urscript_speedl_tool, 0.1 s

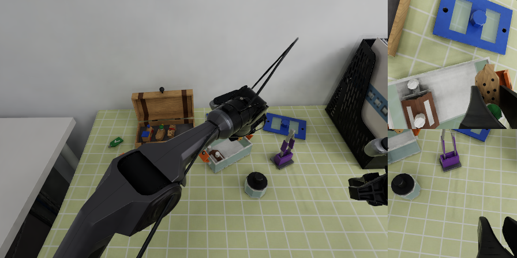R 321 403 212, -5 82 57, 100 0 9, 21. L 114 493 431, 7 89 44, 94 -21 27, 24. Camera 567, -2 74 67, 100 3 0

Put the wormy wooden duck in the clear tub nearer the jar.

speedl(in_tool([0.000, 0.000, 0.000, 0.00, 0.00, 0.00]), a=5) # right
rq_move(201) # right
speedl(in_tool([0.000, 0.000, 0.000, 0.00, 0.00, 0.00]), a=5) # left
rq_move(209) # left
